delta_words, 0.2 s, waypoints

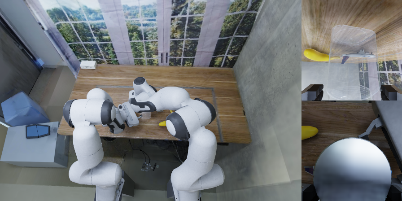R -73 1082 627, 3 100 1, -100 3 -1, 77. L -112 1139 593, 88 25 41, -42 0 91, 73. Camera 1235, -1 86 52, 100 2 0

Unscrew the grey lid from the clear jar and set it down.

R left 2 up 10 away 3 tipnear 1 ccw 1 tipleft 2 close 15 L right 1 down 4 away 2 cw 1 open 5
